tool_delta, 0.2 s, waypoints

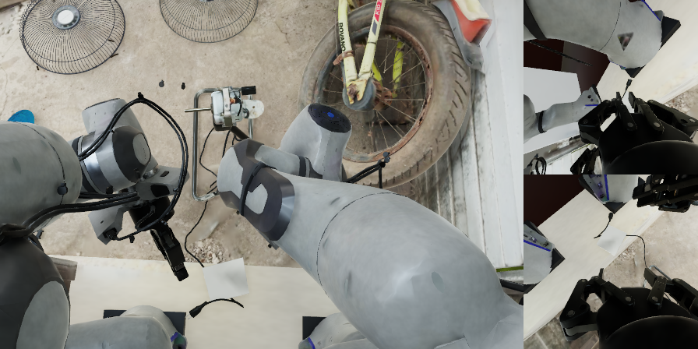R -13 866 131, -32 88 -34, -69 3 72, 88. L -160 848 46, 31 57 -76, -46 79 41, 23. Camera 1141, 0 96 27, 100 0 0

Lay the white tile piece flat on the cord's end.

R492499500503501501501 L500499500499500500501
